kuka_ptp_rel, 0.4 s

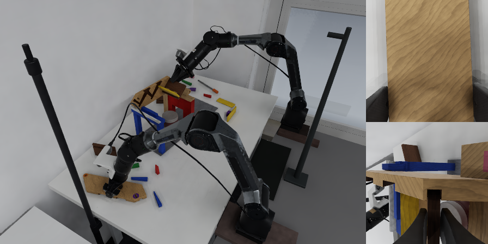R joints 17 114 -103 48 50 12, 470 -23 231, 39 70 -60, -10 -62 -78, 10. L joints 12 120 -79 -1 30 -4, 465 410 18, 36 12 -92, 27 -96 -2, 67. Camera -27 787 775, 38 -68 -63, -87 -49 0

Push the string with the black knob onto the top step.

R: GRIP(0.0)
L: PTP_REL {A1 0.12, A2 -2.28, A3 -1.97, A4 0.02, A5 4.25, A6 0.09}
L: GRIP(25.7)
